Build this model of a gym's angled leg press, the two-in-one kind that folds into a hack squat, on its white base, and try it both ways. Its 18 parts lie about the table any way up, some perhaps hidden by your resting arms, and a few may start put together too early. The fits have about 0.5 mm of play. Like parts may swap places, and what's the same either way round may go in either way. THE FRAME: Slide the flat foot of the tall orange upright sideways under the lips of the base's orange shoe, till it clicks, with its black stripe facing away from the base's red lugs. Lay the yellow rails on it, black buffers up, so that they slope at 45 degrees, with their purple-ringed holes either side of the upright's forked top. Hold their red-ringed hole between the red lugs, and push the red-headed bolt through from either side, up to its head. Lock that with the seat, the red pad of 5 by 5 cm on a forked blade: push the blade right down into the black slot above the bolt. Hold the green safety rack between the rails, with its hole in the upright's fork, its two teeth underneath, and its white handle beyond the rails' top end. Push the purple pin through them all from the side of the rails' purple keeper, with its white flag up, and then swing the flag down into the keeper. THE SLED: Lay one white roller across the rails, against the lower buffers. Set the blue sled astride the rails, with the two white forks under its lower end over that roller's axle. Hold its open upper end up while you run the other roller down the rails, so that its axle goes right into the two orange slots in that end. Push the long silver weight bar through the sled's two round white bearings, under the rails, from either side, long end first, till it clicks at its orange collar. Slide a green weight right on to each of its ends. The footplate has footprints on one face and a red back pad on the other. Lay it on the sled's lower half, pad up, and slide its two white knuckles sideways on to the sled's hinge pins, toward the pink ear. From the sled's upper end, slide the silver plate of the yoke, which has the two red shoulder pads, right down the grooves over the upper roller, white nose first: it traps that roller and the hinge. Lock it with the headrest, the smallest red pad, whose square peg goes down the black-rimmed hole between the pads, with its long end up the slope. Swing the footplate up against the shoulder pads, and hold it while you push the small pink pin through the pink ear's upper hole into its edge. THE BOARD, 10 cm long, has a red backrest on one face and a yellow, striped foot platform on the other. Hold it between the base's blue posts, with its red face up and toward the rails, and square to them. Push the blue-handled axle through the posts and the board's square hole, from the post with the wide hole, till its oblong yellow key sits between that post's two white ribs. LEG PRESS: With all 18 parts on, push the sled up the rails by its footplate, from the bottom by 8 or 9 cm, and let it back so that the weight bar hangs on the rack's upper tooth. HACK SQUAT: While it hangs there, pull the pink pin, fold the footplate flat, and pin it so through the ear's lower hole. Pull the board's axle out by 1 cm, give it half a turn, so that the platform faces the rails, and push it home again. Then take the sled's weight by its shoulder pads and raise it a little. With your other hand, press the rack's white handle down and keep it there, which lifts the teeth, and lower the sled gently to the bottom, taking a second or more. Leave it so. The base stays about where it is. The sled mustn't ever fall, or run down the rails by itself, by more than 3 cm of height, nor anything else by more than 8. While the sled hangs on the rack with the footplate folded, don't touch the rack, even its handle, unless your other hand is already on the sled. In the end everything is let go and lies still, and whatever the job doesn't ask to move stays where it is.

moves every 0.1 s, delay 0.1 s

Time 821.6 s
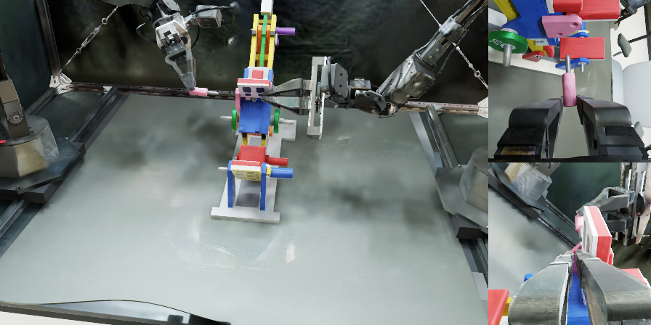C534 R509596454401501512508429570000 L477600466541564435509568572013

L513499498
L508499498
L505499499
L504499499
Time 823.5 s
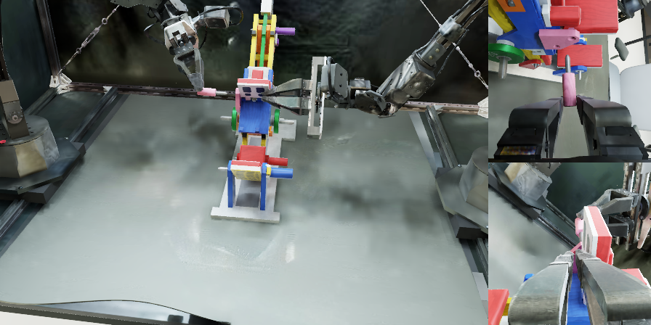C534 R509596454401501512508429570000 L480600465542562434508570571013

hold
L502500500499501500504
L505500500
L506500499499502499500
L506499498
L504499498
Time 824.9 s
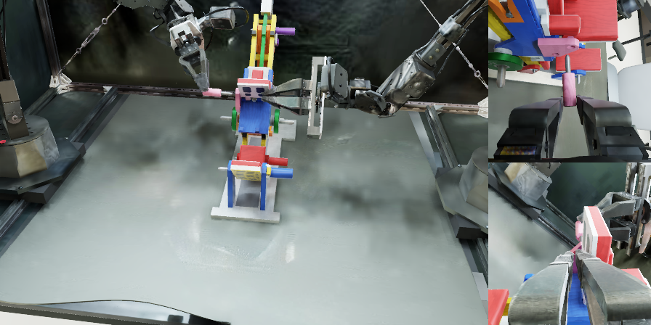C534 R509596454401501512508429570000 L483600465541561432510571570013

hold
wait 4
L500500502
L501499502
hold
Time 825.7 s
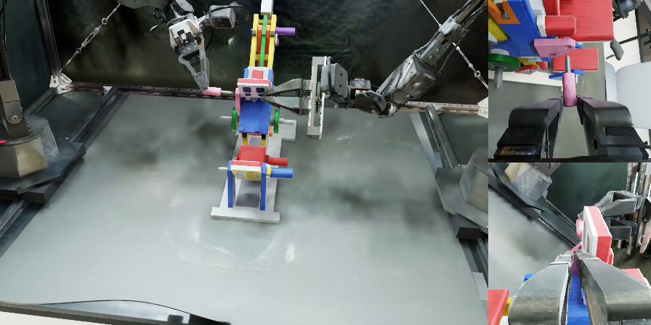C534 R509596454401501512508429570000 L483599464541560431511571569013

hold
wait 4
L501501501
L501501500
L502501500
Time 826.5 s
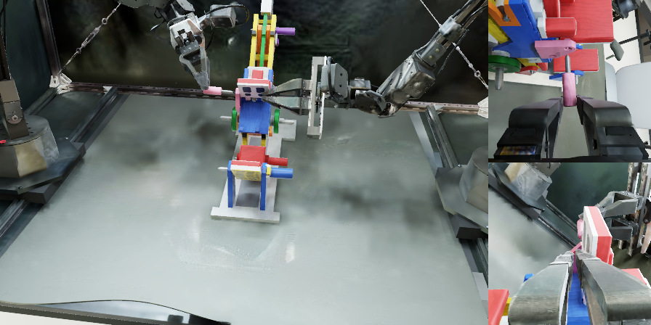C534 R509596454401501512508429570000 L483599465541560431512571569013

L503500500
L503500500
L503500499
L502501498
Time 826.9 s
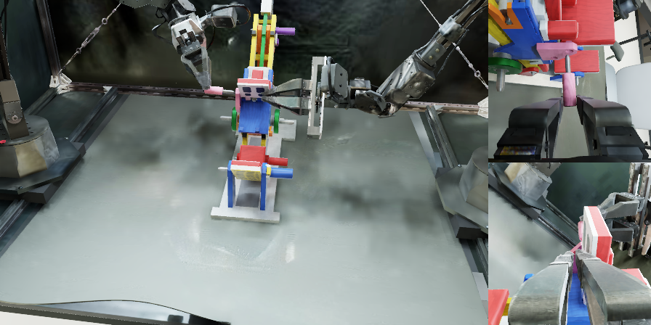C534 R509596454401501512508429570000 L484599465541560431511571569013

L503500498
L503500498
L503500497
L503500497
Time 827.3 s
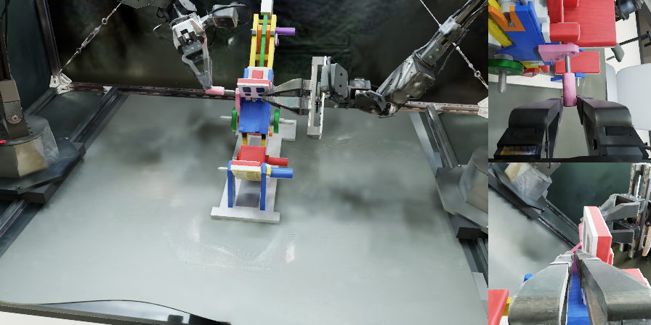C534 R509596454401501512508429570000 L485599466541560432511571569013

L503500496
L503500496
L504500496
L504499496
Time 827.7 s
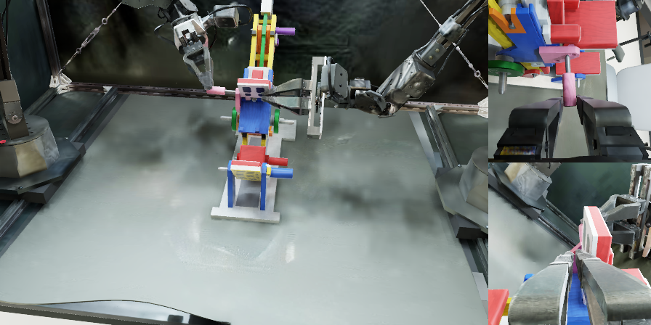C534 R509596454401501512508429570000 L485600465541560432511571569013

L507499496
L509500496
L507500496
L500500500
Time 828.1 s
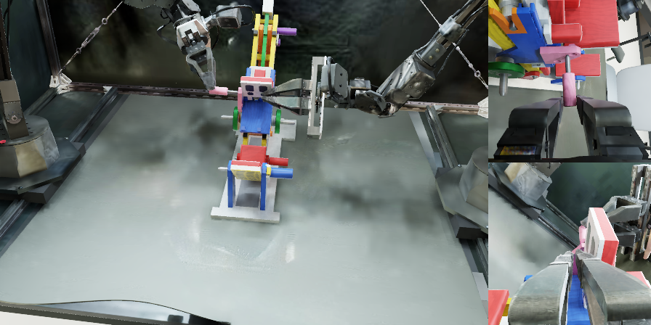C534 R509596454401501512508429570000 L486600465541560431511571569013

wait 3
L500499498
L499499496
L499498495
L498498494500500498500
L498498495
L498498495
